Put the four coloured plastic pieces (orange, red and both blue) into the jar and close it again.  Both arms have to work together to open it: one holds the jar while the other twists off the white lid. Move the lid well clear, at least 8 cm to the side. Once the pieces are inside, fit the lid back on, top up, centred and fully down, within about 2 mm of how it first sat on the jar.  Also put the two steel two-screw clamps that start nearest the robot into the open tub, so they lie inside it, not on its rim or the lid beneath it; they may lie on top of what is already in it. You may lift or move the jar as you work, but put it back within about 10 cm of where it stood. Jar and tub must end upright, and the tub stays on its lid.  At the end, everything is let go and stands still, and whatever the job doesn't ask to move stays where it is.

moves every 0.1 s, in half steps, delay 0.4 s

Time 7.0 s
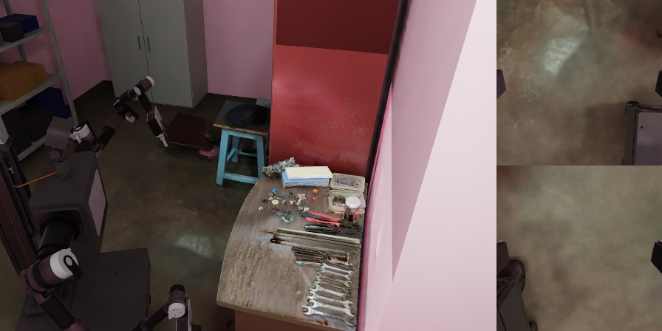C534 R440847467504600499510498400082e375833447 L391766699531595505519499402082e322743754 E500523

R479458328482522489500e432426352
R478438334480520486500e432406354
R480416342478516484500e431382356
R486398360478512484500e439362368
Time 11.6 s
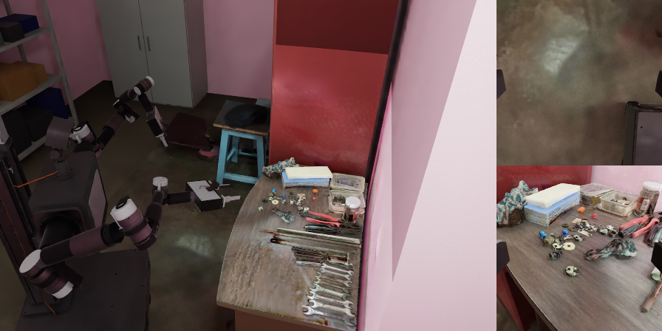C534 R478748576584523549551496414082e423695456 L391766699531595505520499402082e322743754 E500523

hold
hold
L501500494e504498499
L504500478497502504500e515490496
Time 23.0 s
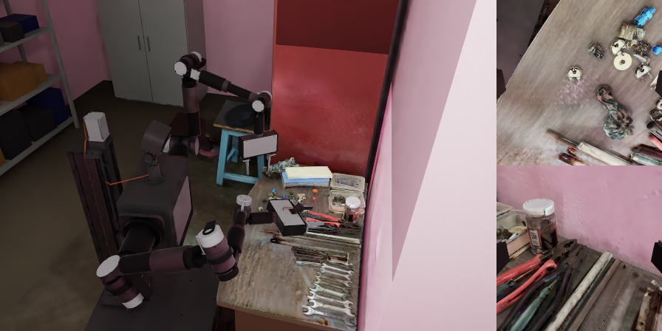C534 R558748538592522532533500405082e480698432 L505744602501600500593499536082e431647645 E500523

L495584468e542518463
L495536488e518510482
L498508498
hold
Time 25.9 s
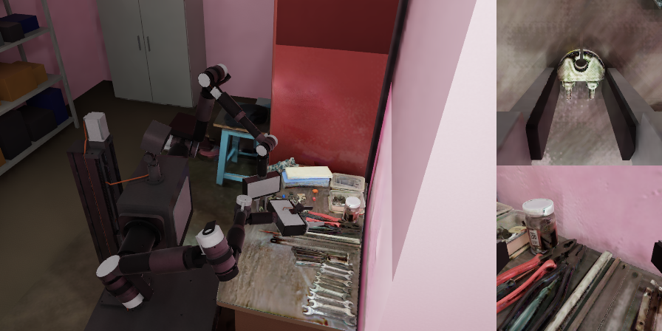C534 R558748538592522532533500405082e480698432 L508784587500600500592500538022e454655634 E500523

L500472500
L500472500
L502482500e500498516
L502494498e505500512
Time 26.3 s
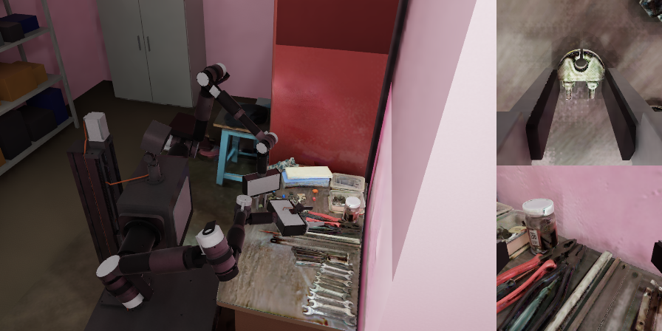C534 R558748538592522532533500405082e480698432 L508780588499600501592500538022e453654635 E500523

hold
hold
hold
L510498497e504502502
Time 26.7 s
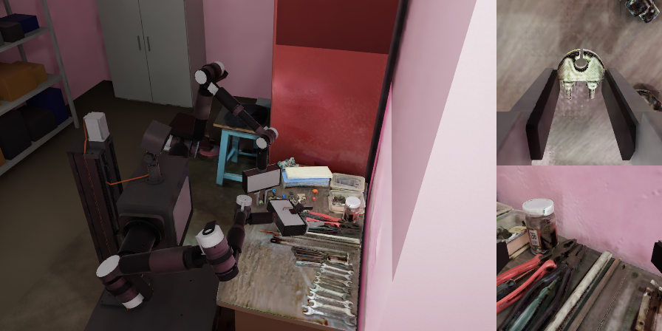C534 R558748538592522532533500405082e480698432 L508776588500600501592500538022e451653637 E500523

L537494492496498498490e518508498
L575488484491498495490e536514496
L609484483491496493490e555524492
L639484483491494493490e571534488
L660486491491496491490e581544487
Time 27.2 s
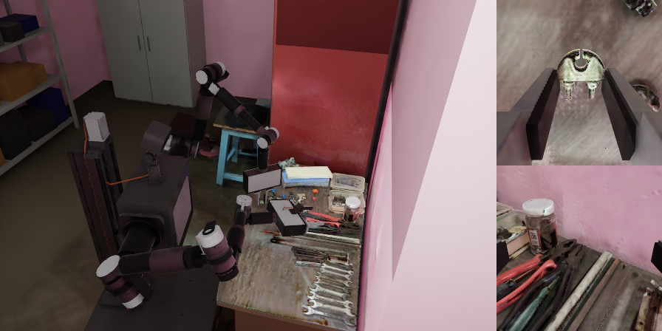C534 R558748538592522532533500405082e480698432 L509775587500600501592500538022e452653637 E500523

L671488502491496489490e585552487
L678490513493494487490e587560487
L676496526496496484490e585566487
L665500535498498484490e581570487
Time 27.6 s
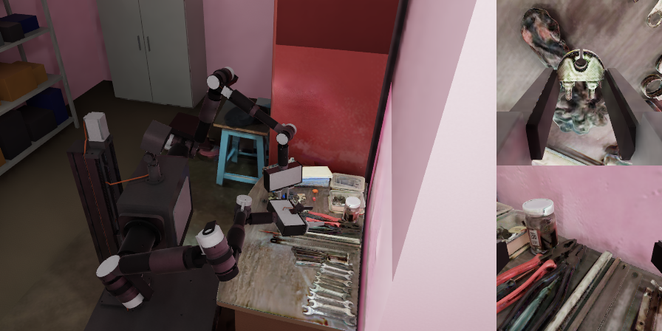C534 R558748538592522532533500405082e480698432 L531771583505600494591498541022e463658636 E500523

L651504540501498486490e575574490
L633506540505498485490e567572491
L610510537505500487490e555566492
L586508531503502490490e542556494
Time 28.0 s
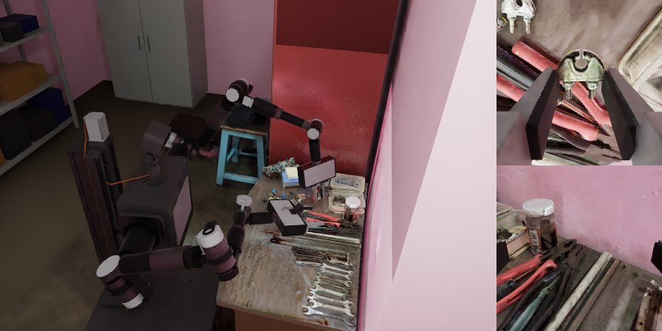C534 R558748538592522532533500405082e480698432 L573768587517598488589490543022e482672633 E500523

L559508524503502492490e528540495
L534504515504500496490e516524498
L511504505e506510499
hold
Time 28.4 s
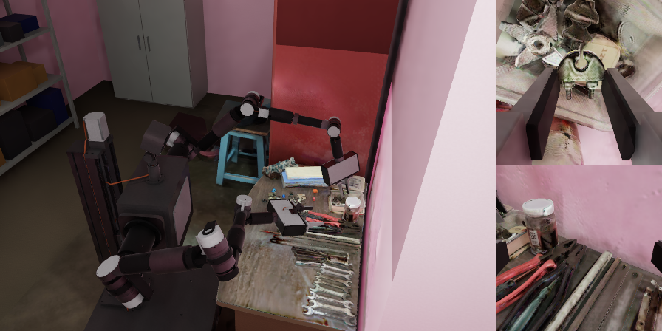C534 R558748538592522532533500405082e480698432 L599768594527596491588480543022e495686631 E500523

hold
hold
hold
L500508500
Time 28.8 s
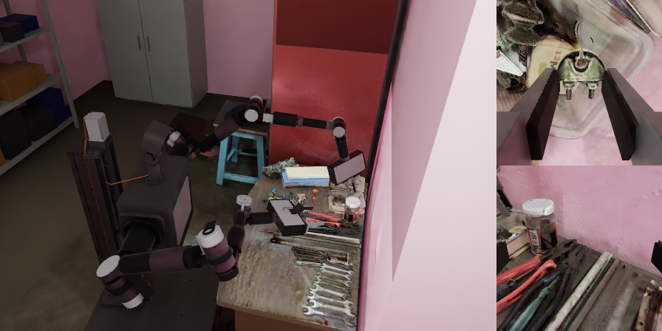C534 R558748538592522532533500405082e480698432 L606769597529595492587476542022e499691631 E500523

L500516500
L500520498
L500518498
L500516500
L500514500
L500510500
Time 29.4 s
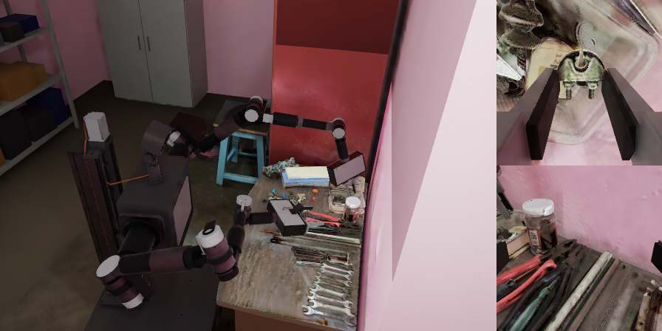C534 R558748538592522532533500405082e480698432 L606770597530595492587476542022e499691631 E500523

L500502500500500500514
L500500500500500500511
hold
hold
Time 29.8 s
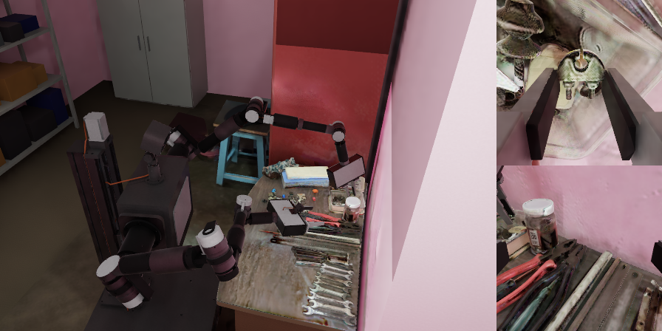C534 R558748538592522532533500405082e480698432 L606774597530595492587476542022e499692631 E500523

hold
hold
hold
L496490500
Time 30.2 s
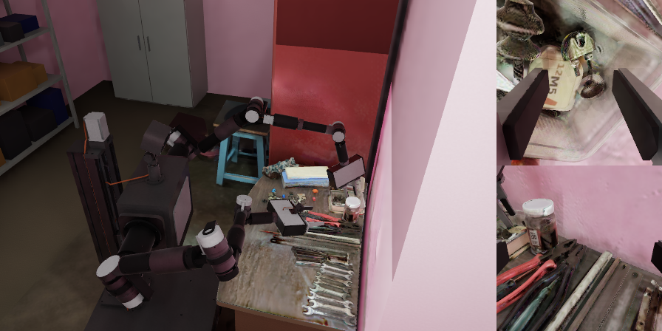C534 R558748538592522532533500405082e480698432 L606774597530595492587476542034e499692631 E500523

L492478503
L492472503
L492474503
L496486500
L498494500
hold
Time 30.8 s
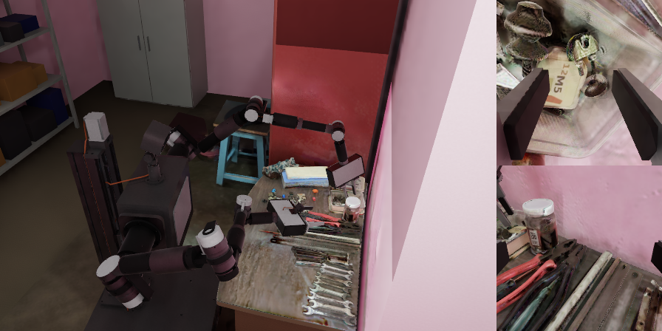C534 R558748538592522532533500405082e480698432 L605773597529595492588477542033e499691631 E500523

hold
hold
hold
L496500498500502500500e496494502
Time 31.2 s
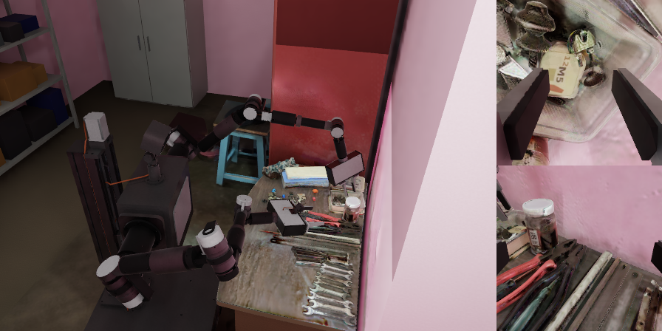C534 R558748538592522532533500405082e480698432 L604770597529595492588476542033e497689631 E500523

L484500500502506500500e488484503
L466498500502510502500e478472504
L448494499505516506500e470460505
L432494499507520505500e460452506
L417496499507524505500e451444509
L400500501507526509500e443440510
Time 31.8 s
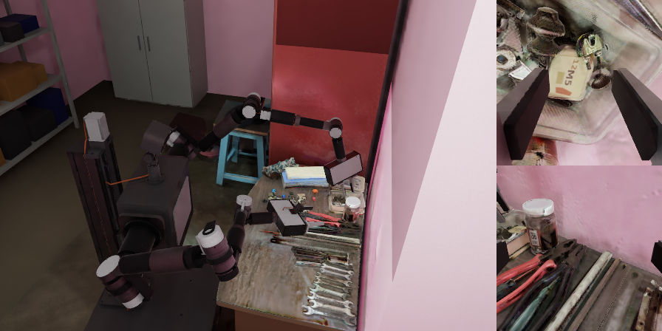C534 R558748538592522532533500405082e480698432 L601770597529596493589476539033e495686631 E500523

L390498502507528507500e433438511
L378502503507532507500e425436512
L368504506509532507500e421440512
L366506510509532507500e419444513
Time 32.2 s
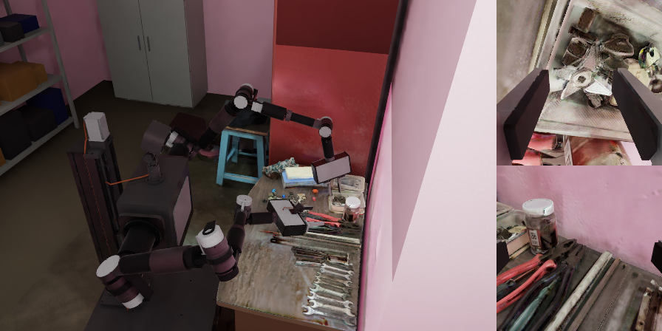C534 R558748538592522532533500405082e480698432 L585770597523597493595480523033e486676633 E500523

L364508510509532507500e419450513
L373510513507530507500e423458512
L377512517507528507500e427464512
L393514517507524505500e435472511
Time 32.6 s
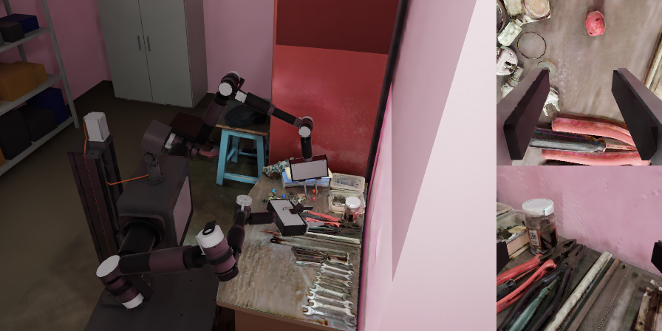C534 R558748538592522532533500405082e480698432 L558771598515599494599485499033e471663635 E500523

L411514515504520504500e447478510
L437508513504514502500e458486506
L464504506502508502500e476492503
L486502501e492498501
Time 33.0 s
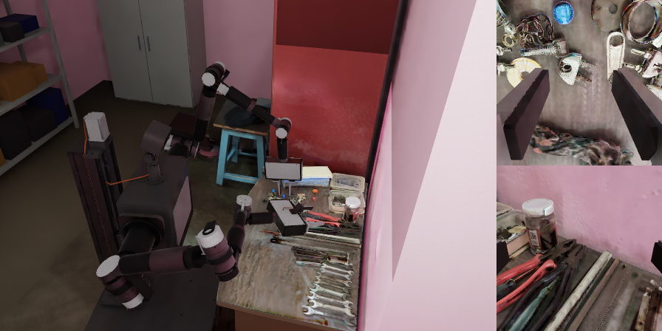C534 R558748538592522532533500405082e480698432 L532774601508600497597491476033e456655638 E500523

hold
hold
hold
hold
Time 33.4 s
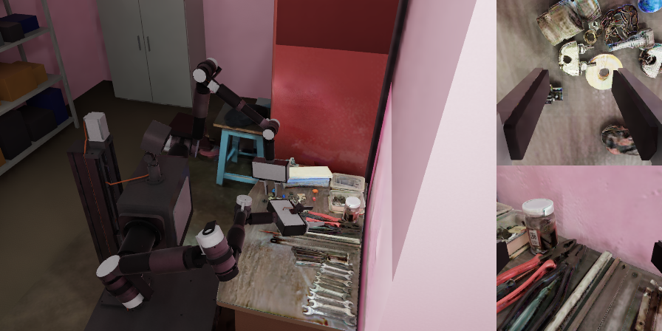C534 R558748538592522532533500405082e480698432 L520776603506600499594494467033e449652639 E500523

L494510503500500500508
L488522503500500500508
L492526501
L498526500
L500526500
L498524500
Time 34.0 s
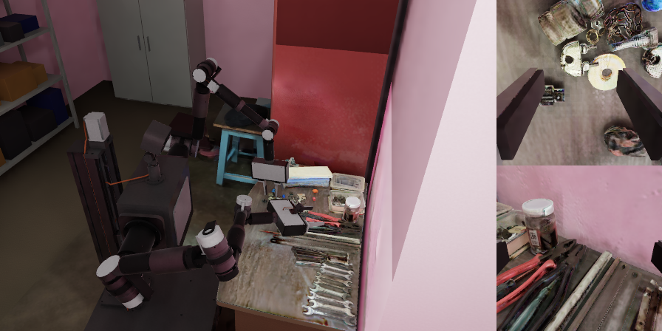C534 R558748538592522532533500405082e480698432 L519777604507600499594493467040e449652639 E500523

L498516500e518504514
L500510500e516504516
L500506498500500500460
L500502500500500500460
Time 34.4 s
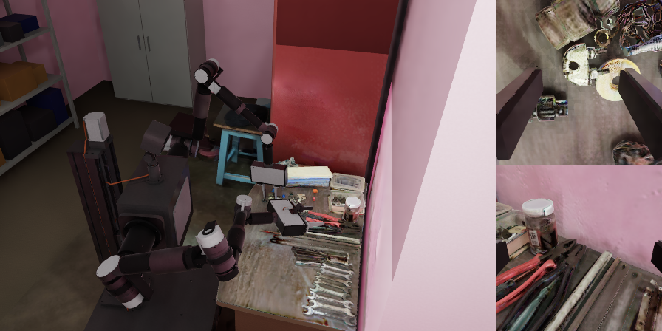C534 R558748538592522532533500405082e480698432 L519782603507600498594493467041e451652639 E500523

L500500498500498500476
L496498502500498500476
L498498500500500500476
L500488500
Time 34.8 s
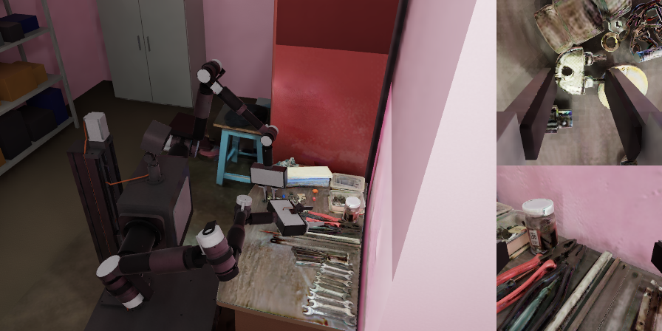C534 R558748538592522532533500405082e480698432 L518784604507600499594493466025e453653640 E500523

L500476500
L502472500
L502472500
L502472500e494496521
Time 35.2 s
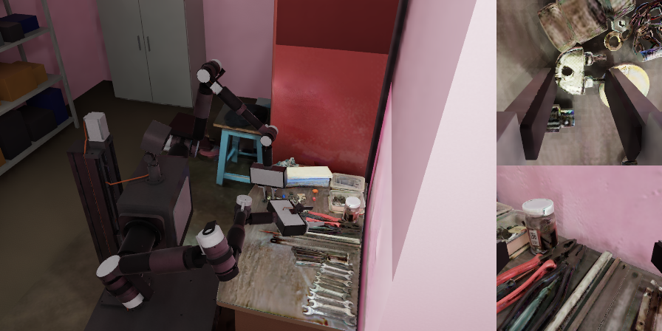C534 R558748538592522532533500405082e480698432 L518783604506600499594494467025e452653640 E500523

L502472500e495496525
L500486498
L500496498
hold
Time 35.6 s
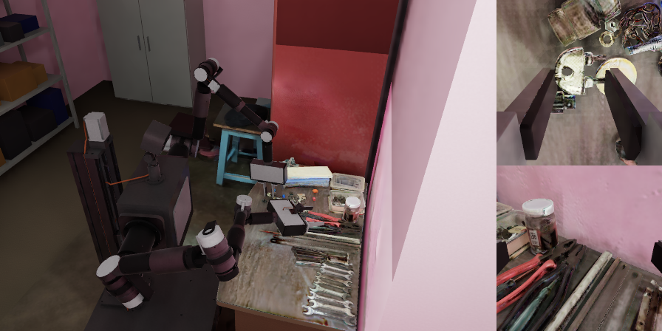C534 R558748538592522532533500405082e480698432 L518779604506600499594494467025e450652641 E500523

hold
L510498499e506502499
L539496492498498496490e520508496
L577492484495496492490e539514488
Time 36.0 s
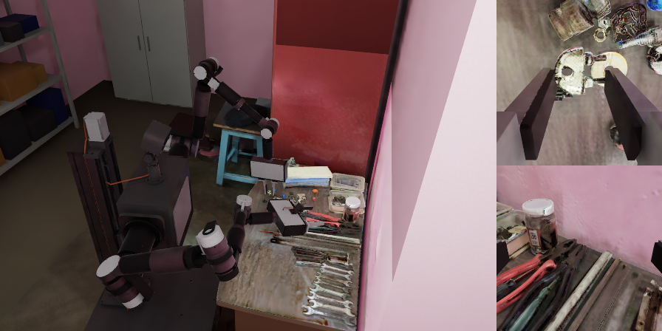C534 R558748538592522532533500405082e480698432 L518775604506600499594494466025e450651644 E500523

L608490479493494491490e556524482
L632490478493494489490e570532477
L653490478494494485490e578542474
L663492479494494485490e585550471
L665494479494496485490e585558471
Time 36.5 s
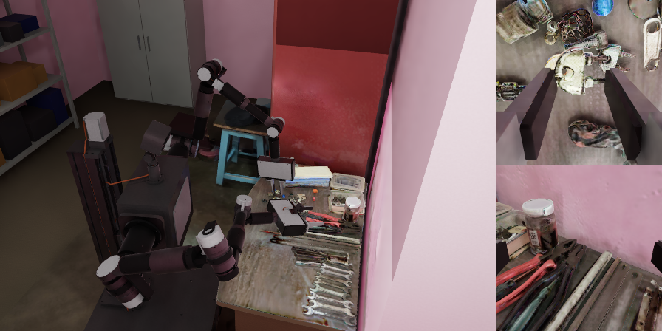C534 R558748538592522532533500405082e480698432 L530773601511599496594489469025e455654642 E500523

L661494481496498480490e581562471
L647500483496498482490e575564472
L629502484496498484490e568564475
L613504484498500484490e558562476
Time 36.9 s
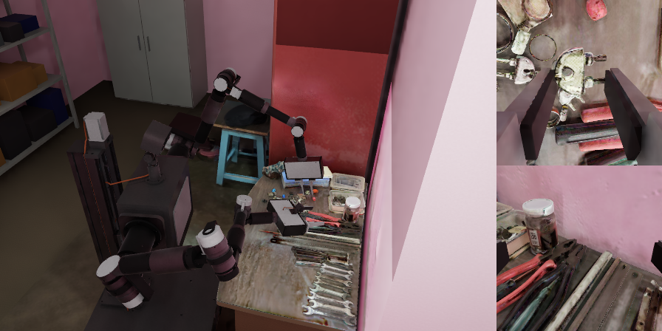C534 R558748538592522532533500405082e480698432 L563770596522597492594476474025e471663637 E500523

L589502485501502488490e546552481
L561504490499500492490e533542487
L536504494e519524492
L512504499e508510497
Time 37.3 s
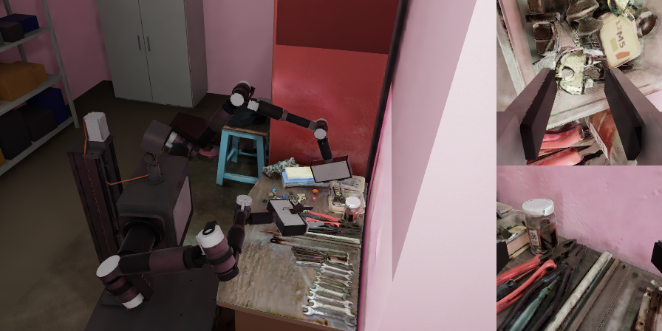C534 R558748538592522532533500405082e480698432 L593768592535593489590463476025e486675632 E500523

hold
hold
hold
hold
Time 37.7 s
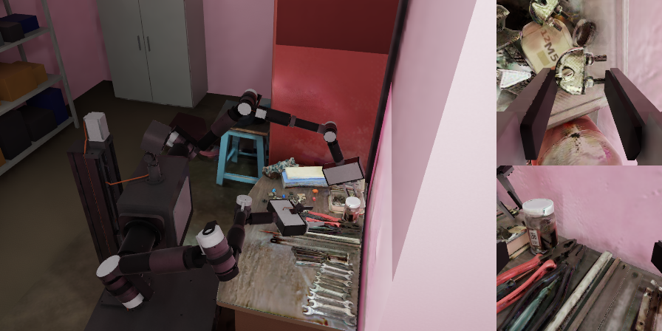C534 R558748538592522532533500405082e480698432 L605769590540591489588458476025e492683629 E500523

L500510500
L500518500
L500518500
L500516498
L500516498
L500514500
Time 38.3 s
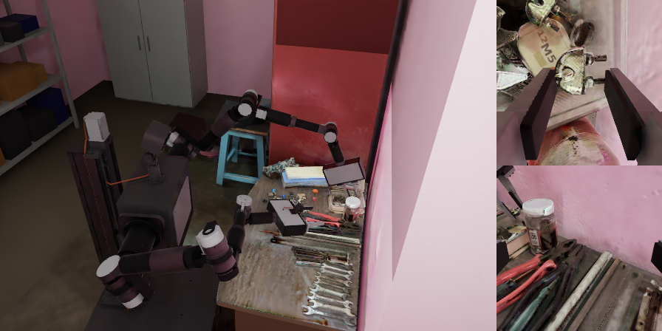C534 R558748538592522532533500405082e480698432 L605770590541591489588458476025e493683629 E500523

L500510500
L500504500500500500514
L500500500502500500511
hold
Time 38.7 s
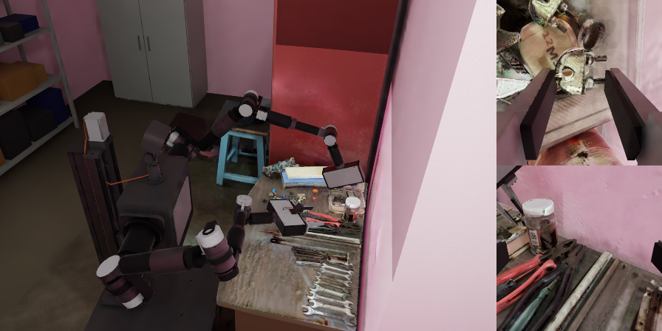C534 R558748538592522532533500405082e480698432 L605773590540591489588458476025e493684629 E500523

hold
hold
hold
hold
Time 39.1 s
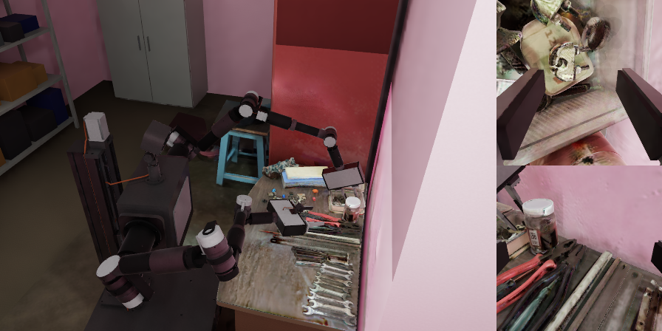C534 R558748538592522532533500405082e480698432 L605774590540591489588458476038e493684628 E500523

L496490502
L492478503
L490474503
L490472501
L496484500
L500496500e499496510
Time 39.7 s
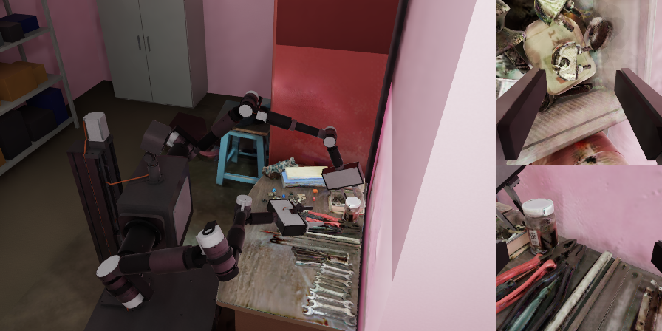C534 R558748538592522532533500405082e480698432 L605774590540591489588459476036e493684628 E500523

Le501498510
hold
hold
hold
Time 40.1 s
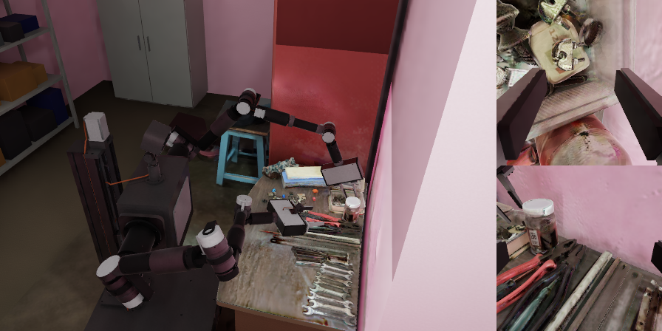C534 R558748538592522532533500405082e480698432 L603769591541591490587458475036e491681628 E500523

R513506513e507508509
R547522543502496500500e524524536
R581542578502492500500e539542564
R597558594500492500500e545556586
R593568601498490500500e542562592
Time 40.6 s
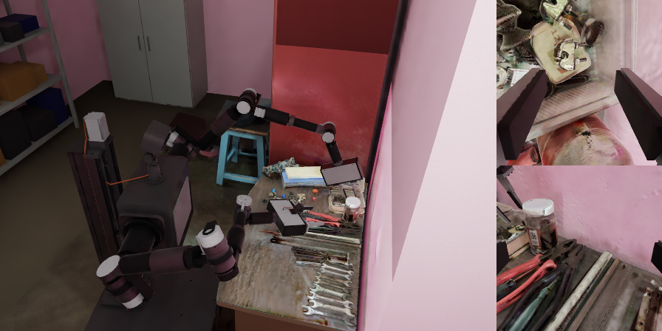C534 R558748538592522532533500405082e480698432 L603769591540591490587458475036e491681629 E500523

R573562585498490498500e531558581
R544542556e518538552
R514518521e506516521
R502504504
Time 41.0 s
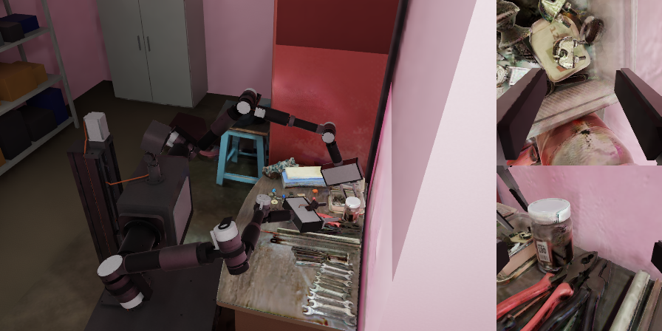C534 R577757554591521537537501407082e487707445 L603769590540591490587458475036e491681629 E500523

hold
hold
hold
R511504507 L492492503502508502540
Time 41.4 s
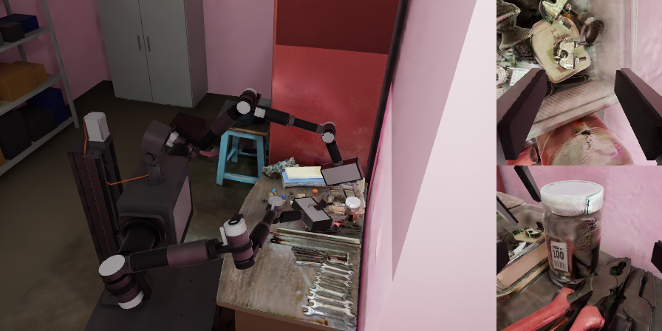C534 R584764564589521540541500409082e491714455 L603769590540591490587458475036e491681629 E500523

R521506512 L484484504504516504540
R523506512 L484480504504518504517
R521508512 L486480503504518504500
R522508514 L484480504505516506500
R522508514 L482480504505518506500
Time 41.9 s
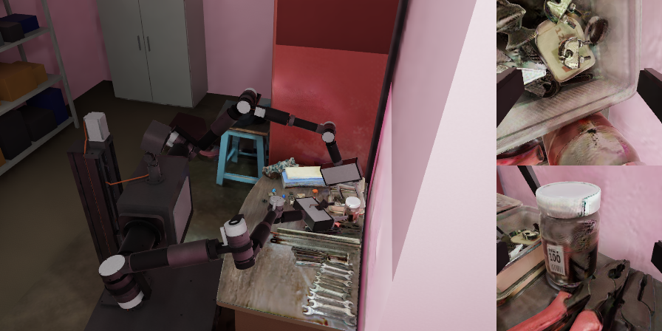C534 R586764564589521540540500409082e491715456 L602769591539592489587460471069e491681630 E500523

R519508512e507526509 L486482503504518504500
R523508512e507530509 L485480506504516504500
R524510514 L485480506505516506500
R522508514 L486482503505518506500
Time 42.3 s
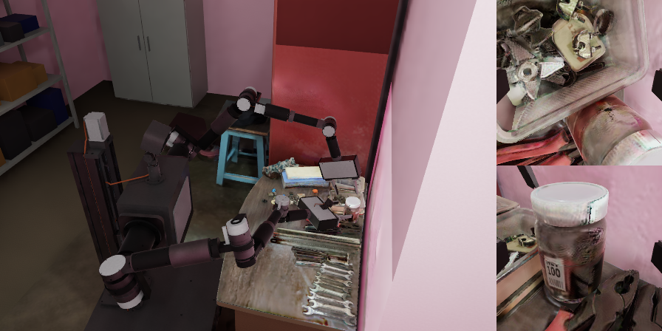C534 R591765566589520540541500409082e492717459 L599765592534593488584464460078e491680633 E500523

R522508514 L486482503504518504500
R524508514 L482482504506518503500
R522508514e505530513 L484482504506516503500
R519508512e505532510 L486482503505516506500
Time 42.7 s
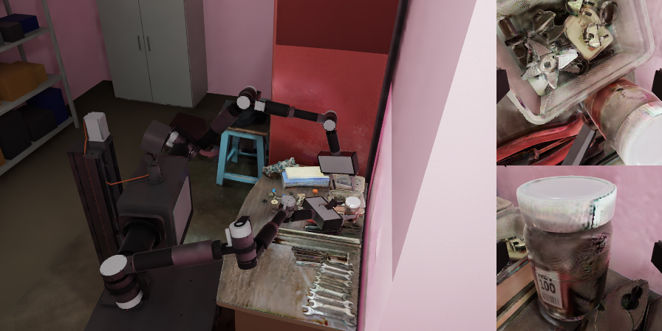C534 R596768569590521539540500409082e493722463 L595760593528595487578469446078e491679636 E500523

R513508507 L492488503502510504500
R504504502500500500460
R500500500500500500460
R500500500500500500460
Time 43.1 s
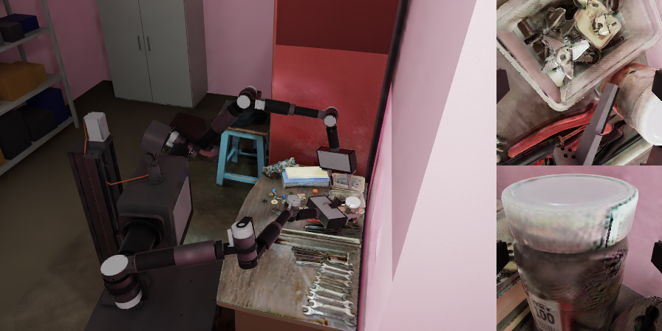C534 R601769572589521539540499409082e494726466 L591757594523597488572475435078e491679637 E500523

R500500500500500500460
R500500500500500500460
R500488498 L492492501502508502500
R500476498 L484486504504516504500
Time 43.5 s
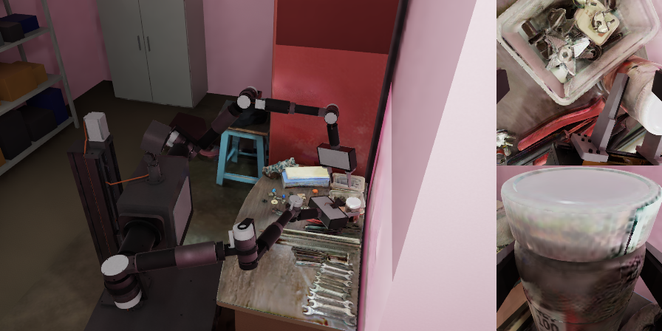C534 R602769573589521540541500409059e494728467 L591755594522597488570475433078e492680637 E500523

R500470498 L484482504504518504500
R500474498e501498490 L486482503504516504500
R500472500e501500490 L486482503505516506500
R500472498 L485482506505516506500
